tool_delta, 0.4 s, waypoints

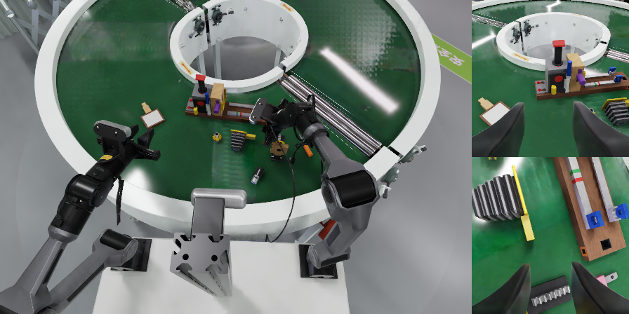R 108 790 542, -28 87 41, 41 -28 87, 34. L -243 630 413, 29 33 90, 95 -1 -30, 40. Camera 921, 1 88 47, 100 -1 0

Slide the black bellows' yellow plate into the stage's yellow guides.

R507486528515498484499 L488497500500492500501
